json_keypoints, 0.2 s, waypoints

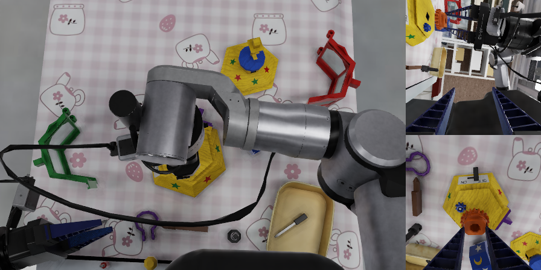R 321 52 105, 0 2 -100, 98 17 0, 35. L 172 184 188, 34 -94 4, 15 10 98, 63. Camera 162 15 968, 21 1 -98, 3 -100 0
{"right": {"points": [321.7, 49.9, 224.7, 294.0, 47.1, 104.8, 348.4, 56.7, 104.7]}, "left": {"points": [131.1, 296.5, 183.7, 178.5, 187.8, 229.1, 165.7, 179.9, 147.5]}}

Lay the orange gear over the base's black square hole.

{"right": {"points": [323.2, 51.2, 223.0, 313.8, 50.7, 103.0, 333.5, 54.3, 103.1]}, "left": {"points": [131.0, 296.5, 183.8, 178.5, 187.8, 229.4, 165.5, 179.8, 147.1]}}
